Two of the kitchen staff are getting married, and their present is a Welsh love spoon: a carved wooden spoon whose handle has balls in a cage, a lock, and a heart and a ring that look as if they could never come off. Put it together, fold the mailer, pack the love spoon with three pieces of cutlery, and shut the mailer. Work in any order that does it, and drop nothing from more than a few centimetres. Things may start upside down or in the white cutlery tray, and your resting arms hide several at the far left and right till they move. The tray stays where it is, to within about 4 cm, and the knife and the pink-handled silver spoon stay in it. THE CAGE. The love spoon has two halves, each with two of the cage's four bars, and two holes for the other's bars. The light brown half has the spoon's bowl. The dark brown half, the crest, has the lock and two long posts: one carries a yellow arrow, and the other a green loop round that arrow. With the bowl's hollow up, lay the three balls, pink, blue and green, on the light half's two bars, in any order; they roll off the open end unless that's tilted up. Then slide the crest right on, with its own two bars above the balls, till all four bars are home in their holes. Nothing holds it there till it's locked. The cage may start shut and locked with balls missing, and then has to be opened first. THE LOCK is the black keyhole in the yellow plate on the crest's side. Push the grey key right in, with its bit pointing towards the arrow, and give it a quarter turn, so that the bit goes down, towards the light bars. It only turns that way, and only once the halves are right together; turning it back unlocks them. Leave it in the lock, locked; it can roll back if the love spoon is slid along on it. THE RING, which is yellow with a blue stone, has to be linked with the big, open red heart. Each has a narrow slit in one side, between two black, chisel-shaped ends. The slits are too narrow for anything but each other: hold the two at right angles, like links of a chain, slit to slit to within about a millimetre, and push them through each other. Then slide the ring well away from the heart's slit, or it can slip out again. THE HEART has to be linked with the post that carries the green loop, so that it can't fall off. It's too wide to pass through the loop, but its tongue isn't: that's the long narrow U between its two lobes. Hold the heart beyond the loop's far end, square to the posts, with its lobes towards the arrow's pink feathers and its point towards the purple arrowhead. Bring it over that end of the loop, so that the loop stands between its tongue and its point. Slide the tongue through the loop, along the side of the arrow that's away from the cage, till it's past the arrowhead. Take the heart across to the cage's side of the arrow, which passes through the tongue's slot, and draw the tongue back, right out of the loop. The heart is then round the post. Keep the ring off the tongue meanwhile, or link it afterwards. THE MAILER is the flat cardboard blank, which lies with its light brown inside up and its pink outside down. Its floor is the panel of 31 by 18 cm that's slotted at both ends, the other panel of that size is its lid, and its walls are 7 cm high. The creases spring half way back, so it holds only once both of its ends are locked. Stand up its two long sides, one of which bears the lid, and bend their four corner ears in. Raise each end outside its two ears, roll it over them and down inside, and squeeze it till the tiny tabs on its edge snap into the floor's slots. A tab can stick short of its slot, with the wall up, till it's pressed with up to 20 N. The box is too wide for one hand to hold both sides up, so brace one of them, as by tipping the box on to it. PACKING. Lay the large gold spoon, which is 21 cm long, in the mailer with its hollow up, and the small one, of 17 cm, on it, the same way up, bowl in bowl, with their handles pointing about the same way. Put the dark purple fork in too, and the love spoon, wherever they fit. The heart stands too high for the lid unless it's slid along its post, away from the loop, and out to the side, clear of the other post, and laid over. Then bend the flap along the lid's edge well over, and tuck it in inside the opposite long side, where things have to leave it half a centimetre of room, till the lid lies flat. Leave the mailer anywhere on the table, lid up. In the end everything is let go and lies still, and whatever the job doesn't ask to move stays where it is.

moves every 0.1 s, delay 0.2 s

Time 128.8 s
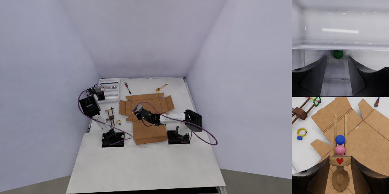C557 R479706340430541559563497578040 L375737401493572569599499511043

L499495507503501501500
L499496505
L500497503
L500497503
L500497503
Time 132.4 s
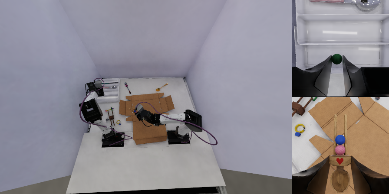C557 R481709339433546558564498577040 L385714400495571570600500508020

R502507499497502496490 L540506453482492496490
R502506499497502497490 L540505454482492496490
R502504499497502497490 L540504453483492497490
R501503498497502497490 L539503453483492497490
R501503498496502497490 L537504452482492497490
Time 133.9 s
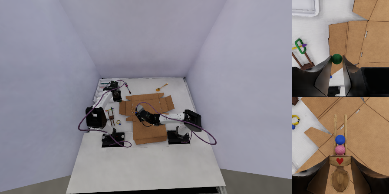C557 R484714338437553557566498575040 L437710373504594535598490515020

R497497500 L529489462486491501490
R498498500 L529492461485491501490
L528495461484492502490
R499498500 L528497461483492502490
R498498500 L528498461483492502490
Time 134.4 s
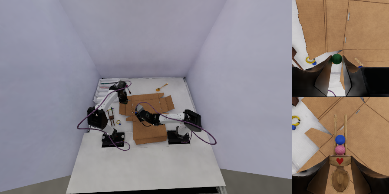C557 R484713338437553557566498575040 L454705365507596526597487519020

R498498500 L528497462483492502490
R498498500 L525496464484492502490
R498498500 L520496467485493502490
R498498500 L514498470487493503490
R498498500 L506498475488494504490
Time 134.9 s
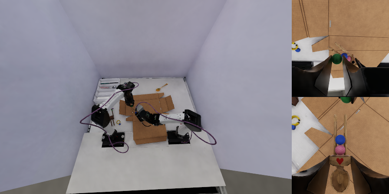C557 R484713338437553557566498575040 L469703356510599514596487523020

L502503478490495504490
L499507481491495504490
L497509482492496504490
L497511482492497505490
L496513483492497505490
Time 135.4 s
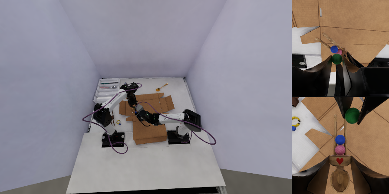C557 R483713338438553557567498574040 L476702352512599508595487527020

L496515483492497505490
L495515484493497505490
L494514485493497505490
L492513486493498506490
L490512487494498506490
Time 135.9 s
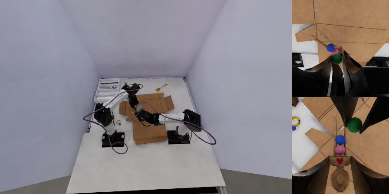C557 R483713338438554557567498574040 L479704351512599505595486529020

L489511487494498506490
L489509487495498505490
L488509487495498506490
L488509487495498506490
L488509487495499506490
L488509487495499506490
L488509487495499506490
L487509488495499506490
L487509488495498506490
L487509488495498506490
L487509488495498506490
L487509488495499506490
L487509488495499506490
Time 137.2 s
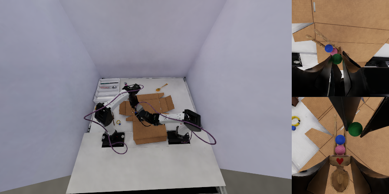C557 R483713338438554557567498574040 L480705350512599505595487529020

L488507489495499505490
L489505490496499505490
L489505490496499505490
L489505490496499505490
L489505490496499505490
L489505490496499505490
L490504491496499504490
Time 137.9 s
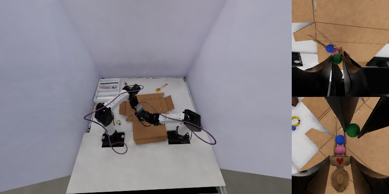C557 R483713338438554557567498574040 L479706349512599503595488529020

L492502493497499503490
L495501496
L496500497
L497500498
L497500498
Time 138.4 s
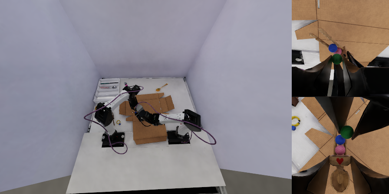C557 R483713338438554557567498574040 L478707348510600500595491530020

R499497502501501501490 L492501504503499505490
R498495503502501502490 L486503509506499508490
R497493504502502503490 L481503513508499511490
R497492505502502504490 L480503514508499512490
R496492505503502504490 L481502513508499512490
R497493504502502504490 L485501509506500509490
R497494504502501503490 L487500508506500508490
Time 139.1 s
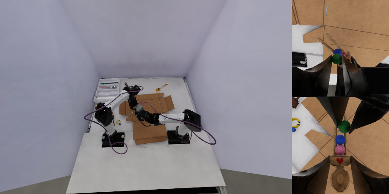C557 R483712338438552558567498574040 L474708350502600506595497530020

R498494503502501503490 L488500508505499507490
R498494503502501503490 L487500508505499507490
R498494504502502503490 L487500508505499508490
R498494504502502503490 L486499508505499508490
R498495503502501502490 L488499507504500507490
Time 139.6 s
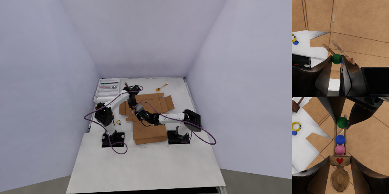C557 R482711339437550559568499573040 L471708352494599511595502531020

R498496502 L491499505503500505490
R499497502 L493499504502500504490
R499497502 L495499503502500503490
R499497502 L495499503502500502490
R499498501 L496499503
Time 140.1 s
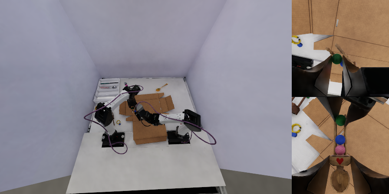C557 R482710340437549560569499573040 L469708354490599514595505531020

R499498501 L496499502
R499498502 L495499502
R499498502 L495499502
R499498502 L495499502
R499498501 L496499501
R499498501 L496499501
R499498501 L496499501
R499498502 L496499501
R499498502 L496499501
R500498502 L497499501
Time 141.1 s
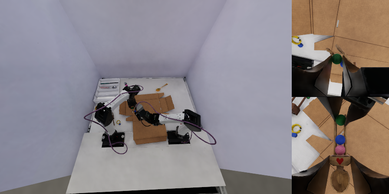C557 R482710340437549561569499573040 L469708354489598514595506531021

R500498501 L498499500
hold
hold
hold
hold
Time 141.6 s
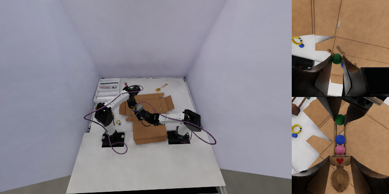C557 R482710340437548561569499572040 L468709354488598514595507531021

hold
hold
hold
hold
hold
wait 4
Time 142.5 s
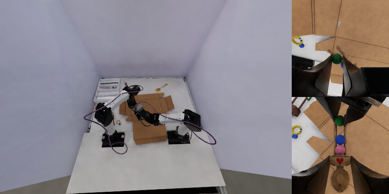C557 R481709340437547561569499572040 L468708354488598515595507531021

hold
L500500500500500501514
L500500500500500501514
L500500501500500500513
hold
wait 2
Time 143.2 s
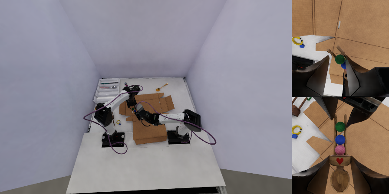C557 R481709340437547561569499572040 L468708354488598515595507531033

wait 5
L501485498
L502470497
L502458497
L487465497501499499514
L470480494501499500514
L461493491500499501510
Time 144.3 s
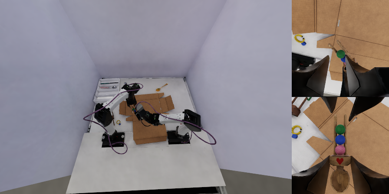C557 R481709340437547561569499572040 L468701355489598517595505531035

L454500493500498501515
L455506495501499500514
L457511497501500500511
L459514501503501499511
L461514505505501498510
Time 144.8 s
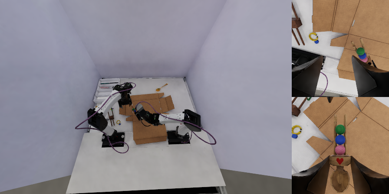C557 R481710340437548561569499572040 L453698350487598516594507535060

L464514506505502497508
L463515507506502497500
L464516507506502497500
L465517507506503497500
L465518508506503497500
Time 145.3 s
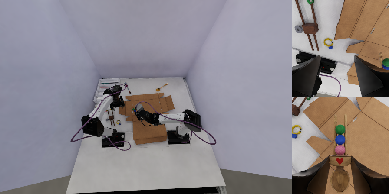C557 R481710340437548561569499572040 L436703348486598517592506538070

L464520509506503497500
L465520509506503498500
L466521510507503498500
L469520511507504498500
L473518512507504498500
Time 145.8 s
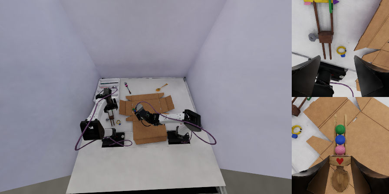C557 R481710340437547561569499572040 L420710346487597518591505540070

L477515513507504498500
L486510513507504498500
L492512513506503498500
L496514512505503498500
L497515511504502498500
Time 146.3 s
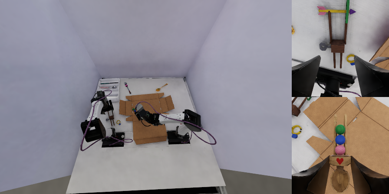C557 R481710340437547561569499572040 L410716345488597522592503539070

L497515511503501498500
L497514511503500498500
L497514511503500498500
L497515509
L497513509
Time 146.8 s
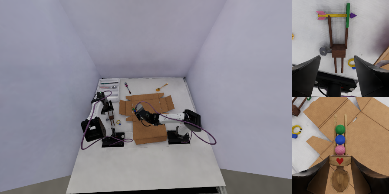C557 R481710340437547561569499572040 L409720346488596524593502538070

L498511509
L499508509
L500506508
L500506507
L500506506
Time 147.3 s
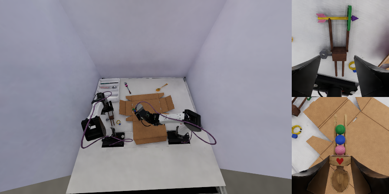C557 R481710340437547561569499572040 L408722347488596524593502538070

L500506506
L500506506
L500506506
L500505505
L501503504
L501501503
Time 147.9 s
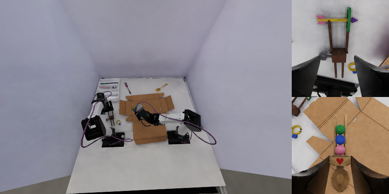C557 R481710340437547561569499572040 L408723348489596525593501538070

L500500502
hold
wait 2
L500510502
L499518503
L499523504
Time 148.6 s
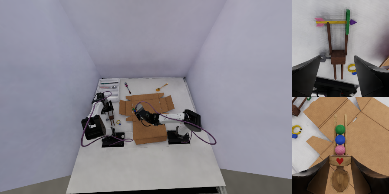C557 R481710340437547561569499572040 L408724349490596526593499538070

L498521505
L497515508
L497512508503500501500
L498510507
L499507506
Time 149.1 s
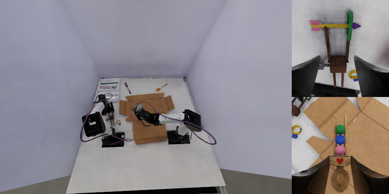C557 R481710340437547561569499572040 L408732349491597524593500538070

L499507505
L499507505
L499508503
L499507502
L499503503
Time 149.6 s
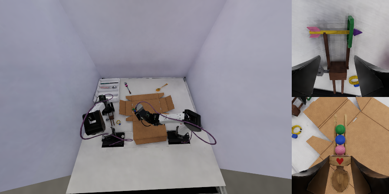C557 R481710340437547561569499572040 L407735350490596525593500538070

L499501502
hold
hold
hold
hold
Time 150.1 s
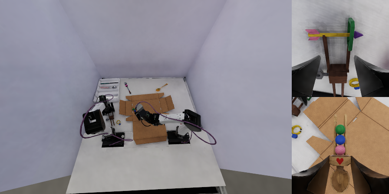C557 R481710340437547561569499572040 L407736350490596526593500538070

L500500500500500500460
L500500500500500500460
L500500500500500500460
L500500500500500501460
L500500500500500501460
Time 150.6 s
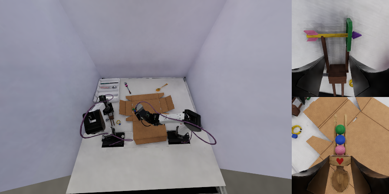C557 R481710340437547561569499572040 L407736351490596526593499538048

L500500500500500500460
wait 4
L500484500
L500467500
L511452506500497501490
L519439515501493502490
L531437521501489503490
